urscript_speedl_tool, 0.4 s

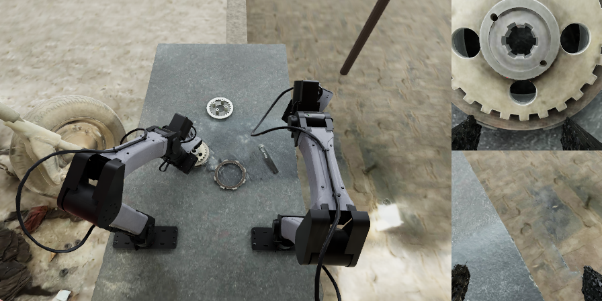R 256 639 456, 39 72 58, 83 0 -56, 84. L -150 818 384, 10 98 16, 85 0 -53, 59. Camera 842, 0 88 47, 100 0 0

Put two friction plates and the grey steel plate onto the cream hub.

speedl(in_tool([0.000, 0.000, 0.000, 0.00, 0.00, 0.00]), a=5) # right
rq_move(26) # right
speedl(in_tool([-0.004, 0.000, 0.005, -0.04, 0.00, -0.16]), a=5) # left
rq_move(131) # left
